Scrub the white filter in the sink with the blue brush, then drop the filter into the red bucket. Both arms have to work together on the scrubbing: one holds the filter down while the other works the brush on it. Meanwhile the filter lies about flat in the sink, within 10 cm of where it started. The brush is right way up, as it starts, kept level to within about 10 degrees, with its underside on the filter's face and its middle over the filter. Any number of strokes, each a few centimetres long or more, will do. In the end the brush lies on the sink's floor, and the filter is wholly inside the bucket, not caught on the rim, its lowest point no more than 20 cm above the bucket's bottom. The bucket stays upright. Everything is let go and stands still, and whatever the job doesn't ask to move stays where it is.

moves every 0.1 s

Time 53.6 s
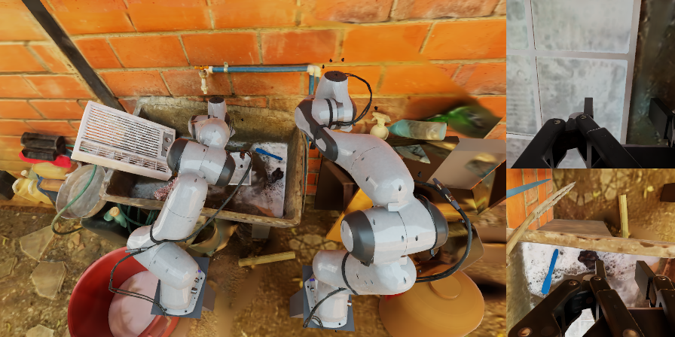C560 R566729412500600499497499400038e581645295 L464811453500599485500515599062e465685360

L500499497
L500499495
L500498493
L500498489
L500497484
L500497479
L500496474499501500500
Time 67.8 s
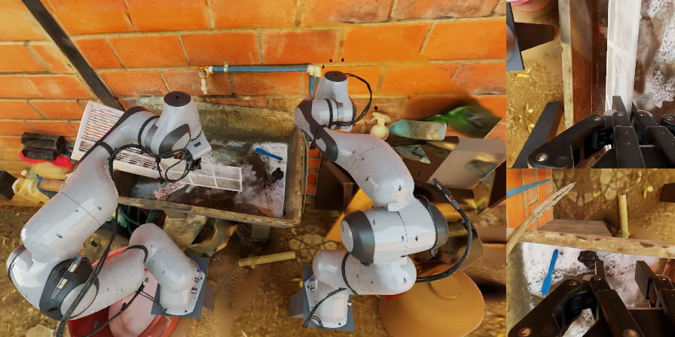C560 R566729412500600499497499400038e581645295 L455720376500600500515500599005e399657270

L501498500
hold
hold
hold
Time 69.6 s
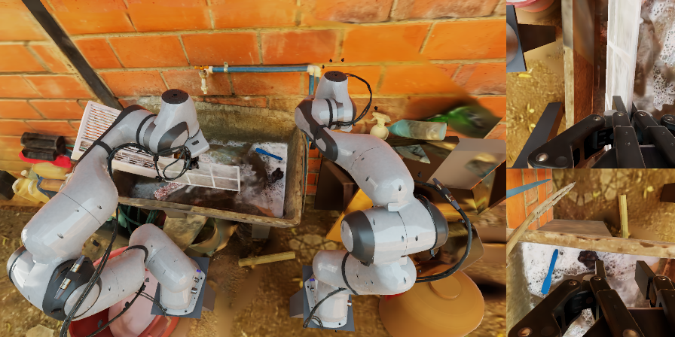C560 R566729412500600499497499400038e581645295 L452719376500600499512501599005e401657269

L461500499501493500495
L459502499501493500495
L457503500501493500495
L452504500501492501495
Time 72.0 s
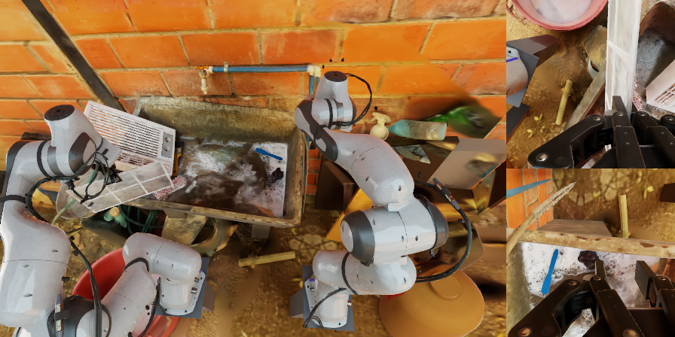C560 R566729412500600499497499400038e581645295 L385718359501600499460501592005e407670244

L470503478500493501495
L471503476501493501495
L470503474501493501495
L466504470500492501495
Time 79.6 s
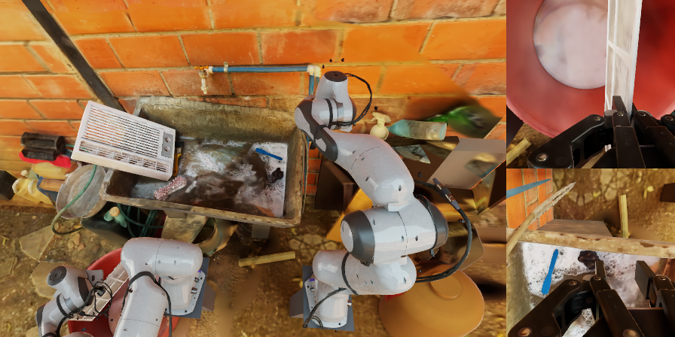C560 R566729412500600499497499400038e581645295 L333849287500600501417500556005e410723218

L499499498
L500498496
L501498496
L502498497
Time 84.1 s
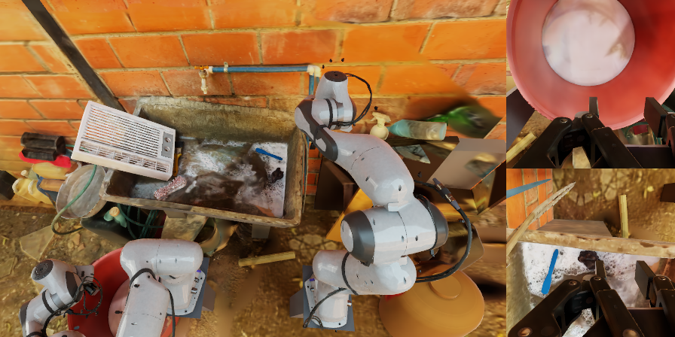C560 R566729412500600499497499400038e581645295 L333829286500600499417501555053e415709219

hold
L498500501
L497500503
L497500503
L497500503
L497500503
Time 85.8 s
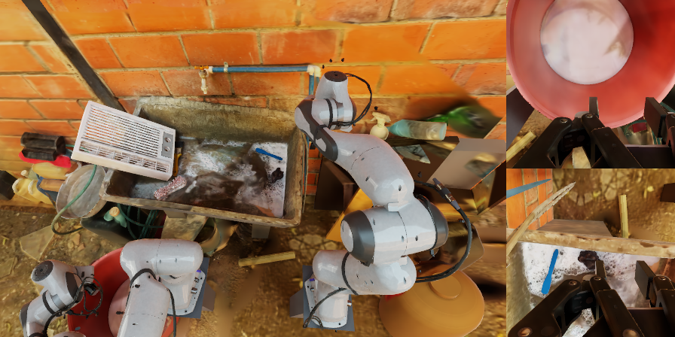C560 R566729412500600499497499400038e581645295 L333828286500600500417500555053e416709219

hold
hold
hold
hold
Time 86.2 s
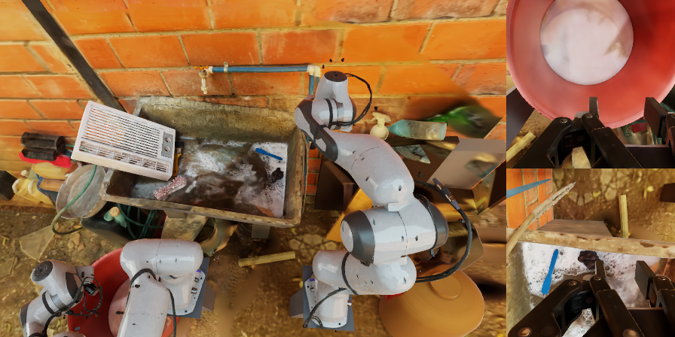C560 R566729412500600499497499400038e581645295 L333828286500600500417500555053e416709219

hold
hold
hold
hold
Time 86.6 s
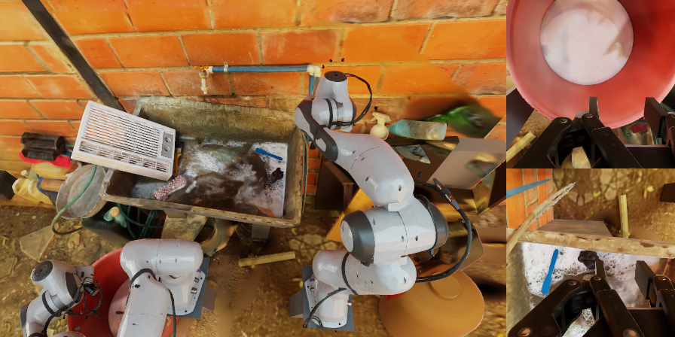C560 R566729412500600499497499400038e581645295 L333829286500600500417500555053e415709219

done
